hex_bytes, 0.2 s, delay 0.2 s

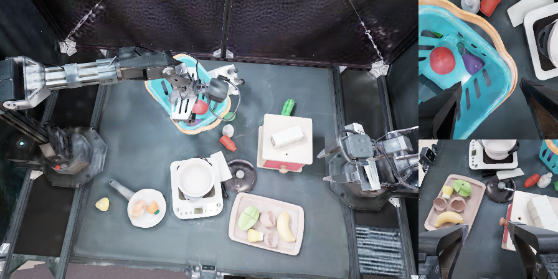R 297 680 176, -64 76 -6, -9 0 100, 48. L -34 737 351, 25 97 -7, -15 -3 -99, 64. Camera 923, 2 94 34, 100 -2 0

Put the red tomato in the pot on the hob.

8008008008008008003F27CF7387FD88C85165E000
